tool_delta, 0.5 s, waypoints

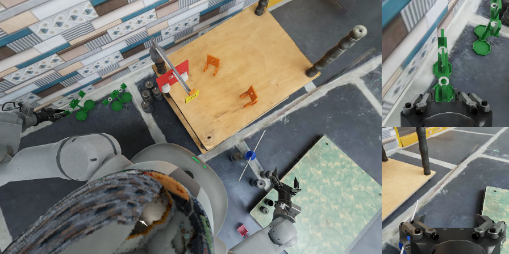R 450 1018 0, 36 57 74, 89 2 -45, 97. L -692 1109 326, 26 87 42, 85 0 -53, 31. Camera 1257, 0 98 21, 100 0 0

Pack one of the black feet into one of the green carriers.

L508511445499505500502
